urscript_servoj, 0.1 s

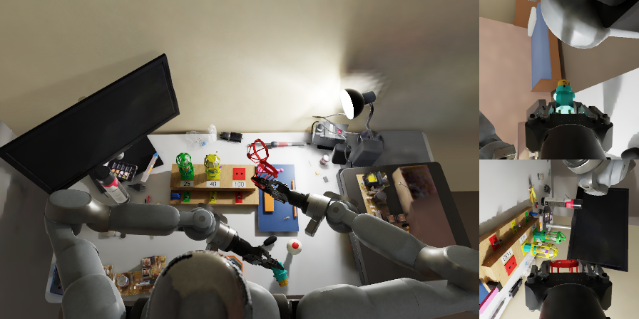R joints 13 12 -91 112 -40 12 28, 425 -126 239, 48 85 -19, -1 23 97, 54. L joints 4 -56 76 -112 35 -23 9, 160 -188 167, -39 -82 -42, 9 42 -90, 34. Camera -20 -39 1305, 44 -3 -90, -2 -100 2
servoj([0.2233, 0.2149, -1.5862, 1.9535, -0.6959, 0.2149, 0.4925]) # right
rq_move(120) # right
servoj([0.0732, -0.9782, 1.3204, -1.9613, 0.6165, -0.4070, 0.1570]) # left
rq_move(170) # left

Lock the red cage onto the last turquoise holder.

servoj([0.1912, 0.2963, -1.5253, 1.8810, -0.7379, 0.2027, 0.5046]) # right
rq_move(222) # right
servoj([0.1069, -0.9652, 1.2971, -1.9439, 0.5659, -0.4159, 0.1610]) # left
rq_move(255) # left
